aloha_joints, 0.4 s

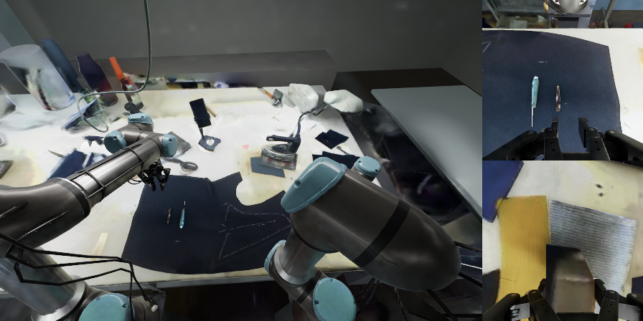R joints 42 -90 135 -136 -90 -62, 350 -498 58, 0 0 -100, -25 97 0, 66. L joints 75 -77 101 -94 -96 -14, 463 287 144, -38 0 -93, 0 100 0, 32. Camera -51 -59 907, 65 -3 -76, -6 -100 -1
[1.305, -1.337, 1.770, -1.634, -1.675, -0.247, 0.37, 0.732, -1.563, 2.359, -2.369, -1.574, -1.090, 0.75]

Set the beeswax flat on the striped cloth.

[1.305, -1.337, 1.770, -1.635, -1.675, -0.247, 0.36, 0.638, -1.614, 2.544, -2.504, -1.572, -0.850, 0.30]
